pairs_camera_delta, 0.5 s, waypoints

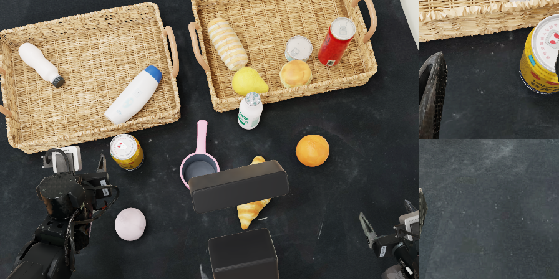R 353 147 1045, -23 -69 68, 96 -25 7, 94. L -238 44 1000, -7 -61 79, 99 -10 1, 61. Camera 1142, 0 -28 -96

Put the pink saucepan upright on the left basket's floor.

L: position x=+168 y=-53 z=+30 rotation rx=-0.1 ry=+1.3 rz=+7.1 grip=-1
